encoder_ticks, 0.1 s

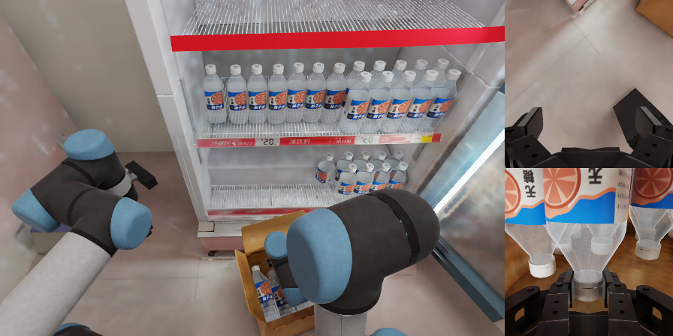R joints -164 -70 147 -178 -105 179, 340 -134 255, 24 -20 -95, -24 94 -26, 24. L joints -205 -116 116 -89 -90 19, 330 298 590, -2 0 -100, -69 -73 1, 85. Camera -59 0 1216, 67 -3 -74, -7 -100 -2
181,1257,3722,22,852,4085,24,-281,732,3367,1034,1021,2260,85

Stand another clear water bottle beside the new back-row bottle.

157,1197,3733,58,894,4062,0,-281,732,3367,1034,1021,2260,85
